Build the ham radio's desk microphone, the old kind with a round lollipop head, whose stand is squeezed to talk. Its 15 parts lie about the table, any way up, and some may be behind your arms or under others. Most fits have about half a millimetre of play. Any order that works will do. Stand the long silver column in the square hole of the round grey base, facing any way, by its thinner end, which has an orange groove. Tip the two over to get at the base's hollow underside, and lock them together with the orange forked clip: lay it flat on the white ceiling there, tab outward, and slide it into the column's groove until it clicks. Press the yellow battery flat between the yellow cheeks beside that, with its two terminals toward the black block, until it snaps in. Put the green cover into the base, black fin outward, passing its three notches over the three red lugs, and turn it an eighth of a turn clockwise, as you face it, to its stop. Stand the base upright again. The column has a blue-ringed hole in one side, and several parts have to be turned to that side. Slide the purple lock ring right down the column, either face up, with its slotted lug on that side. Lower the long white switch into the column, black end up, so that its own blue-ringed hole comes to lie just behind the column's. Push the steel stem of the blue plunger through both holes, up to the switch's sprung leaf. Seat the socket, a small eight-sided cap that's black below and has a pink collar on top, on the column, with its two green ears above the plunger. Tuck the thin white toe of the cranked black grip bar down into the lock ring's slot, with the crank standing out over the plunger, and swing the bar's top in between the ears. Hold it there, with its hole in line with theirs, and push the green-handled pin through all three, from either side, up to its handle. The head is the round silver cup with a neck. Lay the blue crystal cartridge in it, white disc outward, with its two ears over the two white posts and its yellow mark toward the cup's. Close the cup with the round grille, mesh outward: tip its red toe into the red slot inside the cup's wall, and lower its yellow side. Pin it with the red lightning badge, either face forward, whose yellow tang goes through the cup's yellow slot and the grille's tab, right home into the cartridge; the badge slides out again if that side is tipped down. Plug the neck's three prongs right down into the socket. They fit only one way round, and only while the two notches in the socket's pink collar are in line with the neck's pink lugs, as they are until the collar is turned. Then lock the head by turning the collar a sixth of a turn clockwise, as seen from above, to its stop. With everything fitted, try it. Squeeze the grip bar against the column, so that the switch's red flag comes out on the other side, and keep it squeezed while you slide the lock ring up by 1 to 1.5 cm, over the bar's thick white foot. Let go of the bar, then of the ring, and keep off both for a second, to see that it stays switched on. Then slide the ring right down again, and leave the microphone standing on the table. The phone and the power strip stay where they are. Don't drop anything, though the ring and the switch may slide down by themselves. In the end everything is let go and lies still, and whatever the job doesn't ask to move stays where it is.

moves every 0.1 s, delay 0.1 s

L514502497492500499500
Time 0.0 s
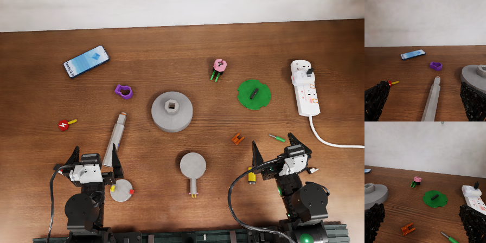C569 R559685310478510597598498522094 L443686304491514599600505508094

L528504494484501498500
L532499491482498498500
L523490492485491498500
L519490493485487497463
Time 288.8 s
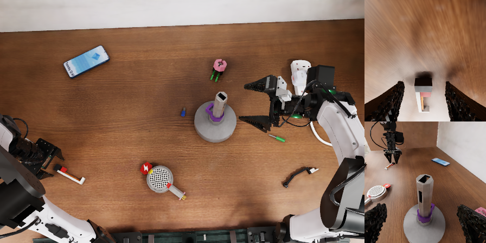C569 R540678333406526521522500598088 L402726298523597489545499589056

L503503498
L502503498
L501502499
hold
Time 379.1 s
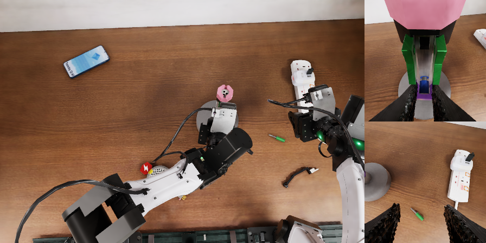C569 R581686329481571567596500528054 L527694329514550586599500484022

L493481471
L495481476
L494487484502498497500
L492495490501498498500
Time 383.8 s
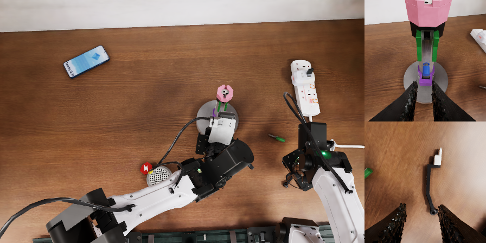C569 R584714293520597512548501412039 L525689322514549586599500484022

R506503496499503497500
R505502496499502497500
R504502497
R502501499
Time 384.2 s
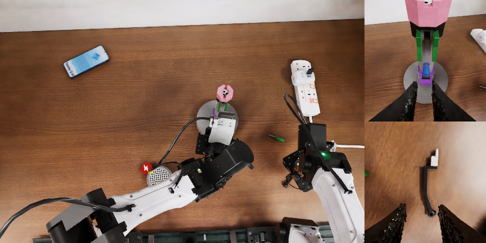C569 R585715292522597511546500411039 L525689322514549586599500484022

hold
hold
hold
hold
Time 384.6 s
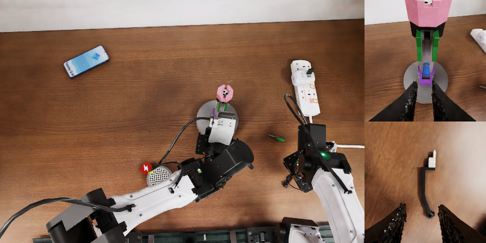C569 R586715292523597511546499411039 L525689322514549586599500484022

R502508501
R505516502
R504514499
R502514497
R502513500499499500500
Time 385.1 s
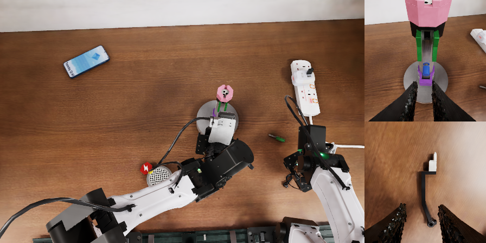C569 R587719293524596512544500410039 L525689322514549586599500484022

R502514499
R501513498
R500510498
R500510498
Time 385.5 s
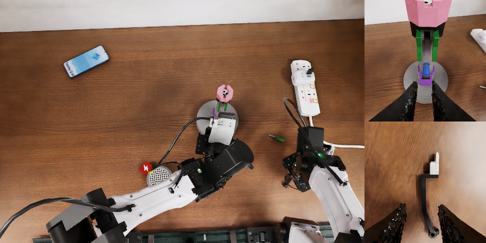C569 R588723293524596511543500410039 L525689322514549586599500484022

R500508498
R500508498
R500508499
R500507498
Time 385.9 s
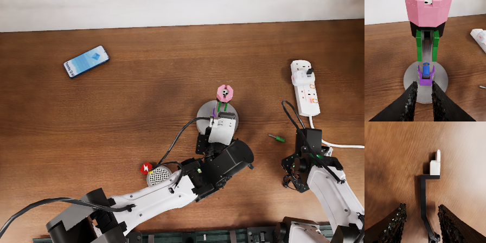C569 R588726293524596511543500410039 L525689322514549586599500484022

R500504498
R500502498
hold
hold
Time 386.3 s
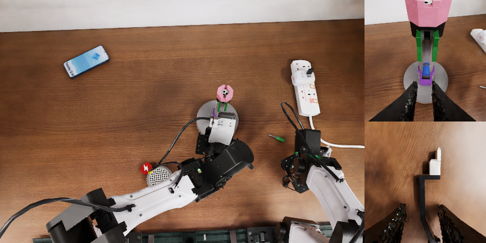C569 R588727293524597511543499410039 L525689322514549586599500484022

R500500499499498500461
R500500500500498500461
R500501499499499501486
R499501499499499501495
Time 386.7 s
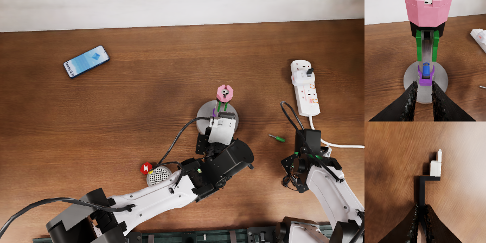C569 R588727293524596511545499410007 L525689322514549586599500484022

R499501499500499501495
R498501499500500501495
R498501499
R498501499
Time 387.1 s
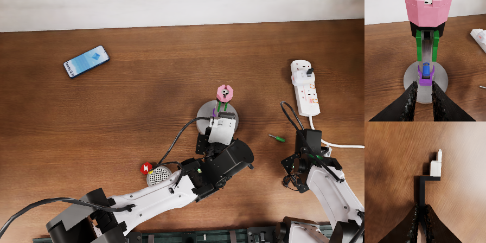C569 R588727293524596511545499411007 L525689322514549586599500484022

R498501499
R498501499
R498501499
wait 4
R495491504502497500495 L485500501496499501500
R492481508503494500495 L470500503492499501500
R491471514506492499495 L460497504490498500500
R495472520508493498495 L469497506492498499500
R492475522508490498495 L471501503491499499500
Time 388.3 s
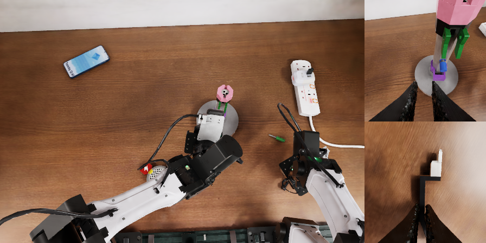C569 R585725291522597511549499413007 L516688321512556582599501485022

R487481517505487498495 L467505500488501501500
R483484513504484498495 L458504501486500501500
R489485514504488498495 L473500502491501499500
R488485513504488498495 L476497503492502499500
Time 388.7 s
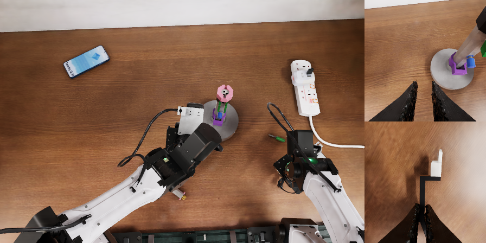C569 R581722293520597516559501419007 L504687322509565575599500488022

R485485512504486498495 L471497502490503500500
R482484514504484498495 L463492505489502500500
R482484513504483499495 L463489506489502499500
R482485512504483499495 L466490506489503499500
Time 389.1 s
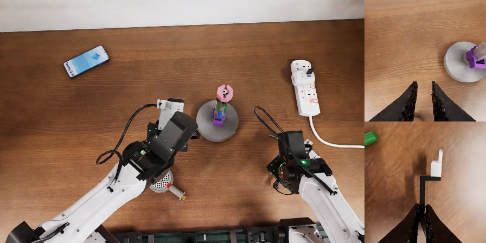C569 R576722293518597518569500428007 L491688321507575566599501489022

R481484513504483499495 L467489506490504499500
R485485512504487499495 L479489506493504498500
R485485512504487499495 L479491506493504498500
R483485513505486499495 L474494506491504499500
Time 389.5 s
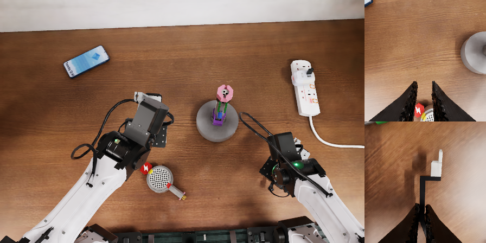C569 R570721292515597519579500439007 L479688320505583555599501490022

R480484514505484499495 L465497507488503500500
R485484514505488500495 L476496509492504500500
R485485514504487500495 L477496508492505500500
R483487513504486499495 L472498505490505500500
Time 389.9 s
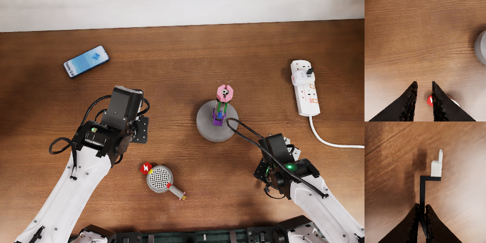C569 R566721292512597520587499450007 L467687320504589545600501491022

R479488512503483499495 L463497505489503500500
R484488512503487499495 L475496508493504500500
R479487513503484500495 L490498509497505499500
R473485515504480500495 L500499509499504499500
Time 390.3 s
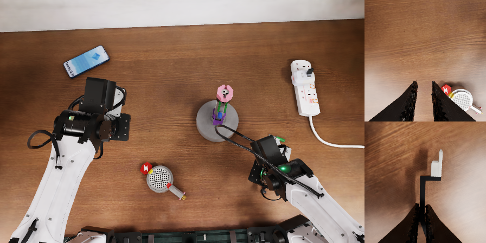C569 R561722291510597520593498464007 L456686318503594535599501489022

R467486515504476500495 L500500508
R465486515505475501495 L500500508
R464486516505474502495 L499500508
R463486516506474502495 L499499508
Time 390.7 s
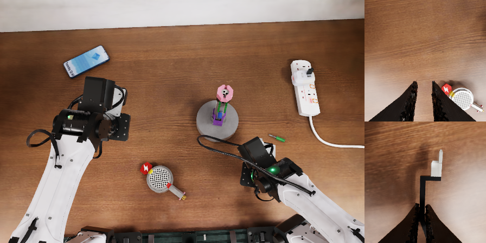C569 R553721291505598521599498485007 L457686319504594535599500488022

R462487516505473502495 L499500506
R461488516505473502495 L500500504
R461489516505473502495
R460489515505473502495
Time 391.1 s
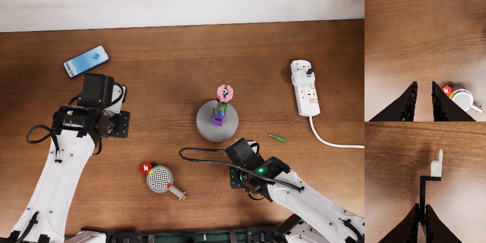C569 R544722292499598521599499511007 L457686320505594534599500487022

R460490514505473502495
R459490514505472502495
R459491513505472503495
R459491513505472503495
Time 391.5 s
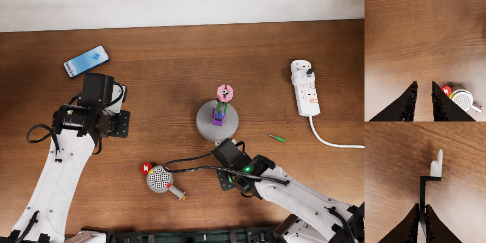C569 R535723293493598521593499537007 L457686320505594534599500487022

R458492512504472503495
R457492512504471503495
R458492512504473503495
R461492512504475503495
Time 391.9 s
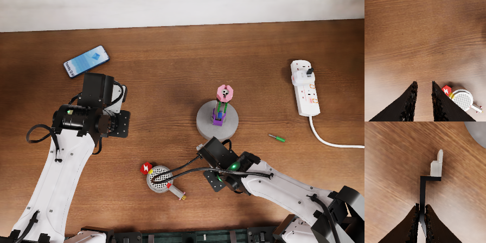C569 R524725294487598517578500562007 L457686320505594534599500487022

R465491511505479503495
R473490511505485504495
R477492511504488504495
R478494511504490504495
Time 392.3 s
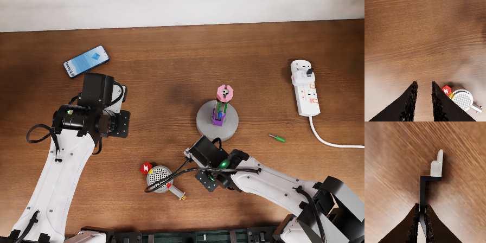C569 R519726294484598515568500573007 L457686320505594534599500487022

R478495511504491503495
R479495510504492503495
R482497509503493503495
R485499508503495503495
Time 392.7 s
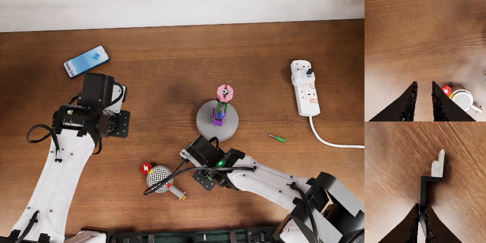C569 R517727295482597515564500577007 L457686320505594534599500487022

R487501506502496502495
R489501506502497502495
R489501505501497501495
R490501504501497501495
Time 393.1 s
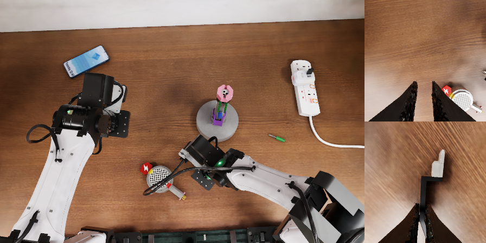C569 R516727296481597516562500578007 L457686320505594534599500487022

R490501504501497501495
R490501504501497501495
R490501504501497501495
R490501504501497501495
R491501504501497501495
R490501504501497501495
R490501504
R491501504
R491501504
R490501504
R491498504502498502514
R492494504502499502514
R491486506503499503511
R489477508503498504500
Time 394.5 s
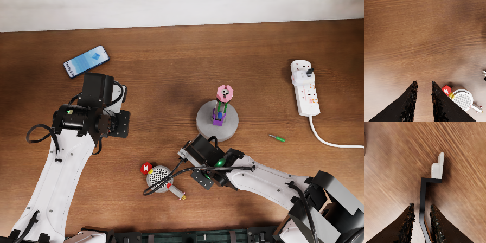C569 R515727296480597516562500578019 L457686320505594534599500487022

R491475505503498503500
R490473507504498504500
R490475507504499504500
R491477506504499503500
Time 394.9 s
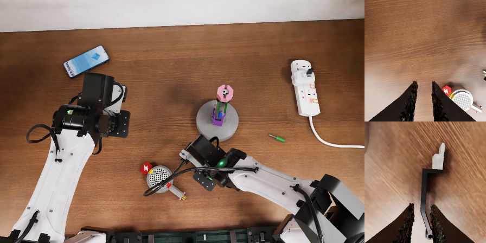C569 R517725294482597514562500578020 L457686320505594534599500487022

R492478506503499503500
R492478506504498503500
R490478508504498504500
R489480509504498504500
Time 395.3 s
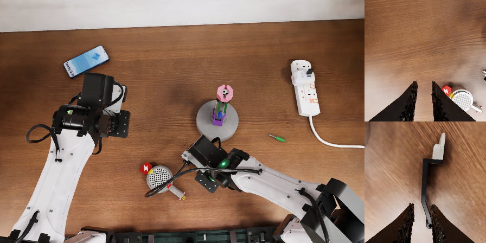C569 R519723293483598513562500578020 L457686320505594534599500487022

R488481510504499504500
R487482511505499504500
R487482511505499505500
R487482511505498505500
